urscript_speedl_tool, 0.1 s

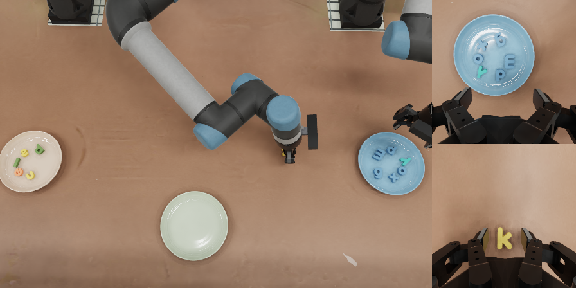R 216 1019 327, 24 97 -1, -5 0 -100, 46. L 522 895 326, 1 100 1, -81 0 59, 85. Camera 1055, -1 95 32, 100 2 0

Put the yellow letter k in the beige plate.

speedl(in_tool([-0.012, -0.005, 0.028, 0.00, 0.00, 0.00]), a=5) # right
rq_move(117) # right
speedl(in_tool([0.000, 0.000, 0.000, 0.00, 0.00, 0.00]), a=5) # left
rq_move(1) # left
